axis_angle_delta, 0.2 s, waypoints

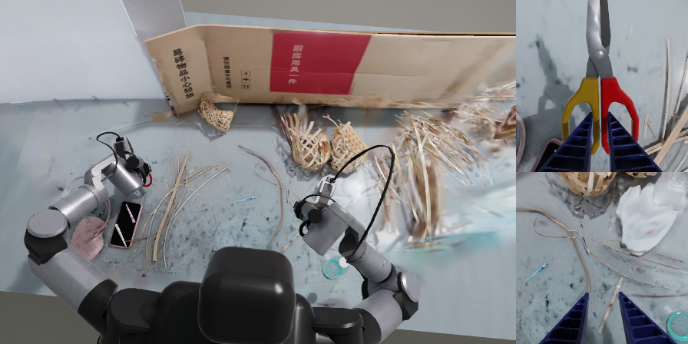R 363 -185 201, 46 4 -89, -25 -95 -18, 35. L 475 423 93, 40 19 -90, 41 -91 -2, 18. Camera 42 -37 1324, 36 2 -93, 9 -100 1

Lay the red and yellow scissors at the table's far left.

right position: -1.7 0.9 -1.2; rotation: 0.02 0.78 -0.62 8.8; gripper: 2.7
left position: 2.3 2.8 -0.7; rotation: 0.19 -0.78 0.60 2.6; gripper: 0.0
